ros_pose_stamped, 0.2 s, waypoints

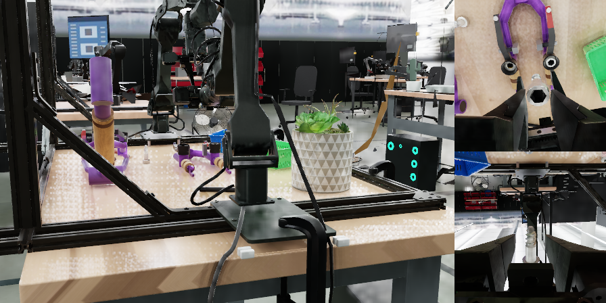R 40 55 176, -8 97 -22, -100 -8 2, 32. L 39 67 219, 0 -19 -98, 99 -15 3, 20. Camera -283 -1223 269, 30 94 -17, 95 -30 0
right_pose: {position: {x: 0.0400, y: 0.0547, z: 0.1762}, orientation: {x: -0.570, y: 0.536, z: 0.464, w: 0.416}}
right_gripper: {position: 0.0318}
left_pose: {position: {x: 0.0393, y: 0.0675, z: 0.2192}, orientation: {x: 0.757, y: 0.646, z: -0.063, w: 0.072}}
left_gripper: {position: 0.0201}

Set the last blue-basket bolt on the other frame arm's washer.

right_pose: {position: {x: 0.0400, y: 0.0547, z: 0.1760}, orientation: {x: -0.571, y: 0.536, z: 0.463, w: 0.415}}
right_gripper: {position: 0.0322}
left_pose: {position: {x: 0.0369, y: 0.0956, z: 0.2529}, orientation: {x: 0.755, y: 0.644, z: -0.079, w: 0.095}}
left_gripper: {position: 0.0000}
